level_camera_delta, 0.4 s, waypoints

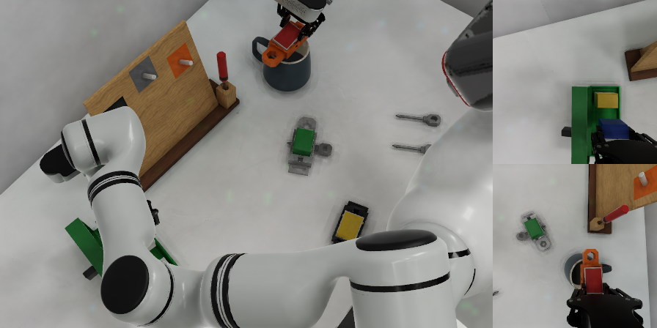R 86 955 830, -14 98 12, -77 -18 62, 33. L -175 1000 435, 1 100 -2, 77 1 63, 48. Camera 1079, 0 87 50, 100 0 0

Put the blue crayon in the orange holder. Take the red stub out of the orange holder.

R498496501491502488488 L500500500500500500488
